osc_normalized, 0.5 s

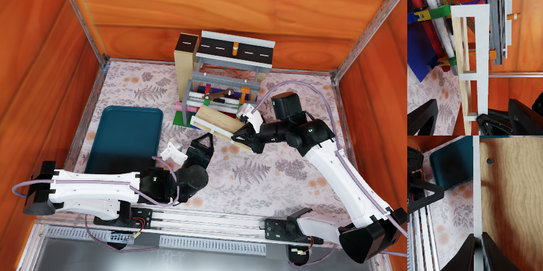R 226 -61 265, 13 78 -61, 92 -32 -22, 7. L 195 26 273, 92 -32 -22, 16 -20 97, 64. Camera -135 19 940, 47 2 -88, 8 -100 2

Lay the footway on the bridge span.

[0.005, 0.004, -0.002, 0.002, -0.003, -0.003, 1.00, 0.002, 0.004, 0.010, -0.016, -0.006, 0.008, -0.44]
